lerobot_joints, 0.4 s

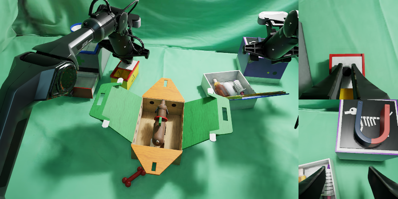R joints 0 126 -107 2 41 -5, 570 -280 123, 56 2 -83, 5 -100 1, 64. L joints -16 139 -130 5 56 -5, 577 138 75, 46 -10 -88, -22 -97 -1, 13. Camera -130 16 575, 72 5 -69, 10 -99 4
{"right_j1.pos": 0.2, "right_j2.pos": 125.5, "right_j3.pos": -107.2, "right_j4.pos": 2.4, "right_j5.pos": 41.0, "right_j6.pos": -5.0, "right_grip.pos": 64, "left_j1.pos": -16.5, "left_j2.pos": 139.3, "left_j3.pos": -130.1, "left_j4.pos": 5.2, "left_j5.pos": 55.8, "left_j6.pos": -5.0, "left_grip.pos": 13}

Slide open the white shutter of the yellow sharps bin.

{"right_j1.pos": -1.6, "right_j2.pos": 127.6, "right_j3.pos": -117.1, "right_j4.pos": -3.9, "right_j5.pos": 35.0, "right_j6.pos": 5.5, "right_grip.pos": 76, "left_j1.pos": -16.3, "left_j2.pos": 139.4, "left_j3.pos": -130.6, "left_j4.pos": 4.5, "left_j5.pos": 56.1, "left_j6.pos": -4.6, "left_grip.pos": 30}
